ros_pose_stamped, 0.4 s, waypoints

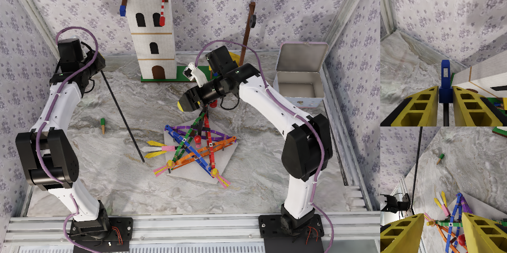R 346 25 210, 2 77 -64, 68 -48 -55, 49. L 521 334 230, 84 -1 -55, 28 -84 45, 15. Camera -152 2 953, 49 1 -87, -1 -100 -2
right_pose: {position: {x: 0.3462, y: 0.0247, z: 0.2104}, orientation: {x: -0.845, y: -0.326, z: -0.164, w: 0.391}}
right_gripper: {position: 0.0489}
left_pose: {position: {x: 0.5211, y: 0.3340, z: 0.2299}, orientation: {x: 0.846, y: 0.242, z: 0.455, w: 0.137}}
left_gripper: {position: 0.0155}

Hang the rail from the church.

right_pose: {position: {x: 0.3490, y: 0.0495, z: 0.2126}, orientation: {x: -0.862, y: -0.316, z: -0.167, w: 0.359}}
right_gripper: {position: 0.0488}
left_pose: {position: {x: 0.5221, y: 0.2776, z: 0.2403}, orientation: {x: 0.775, y: 0.308, z: 0.504, w: 0.224}}
left_gripper: {position: 0.0000}
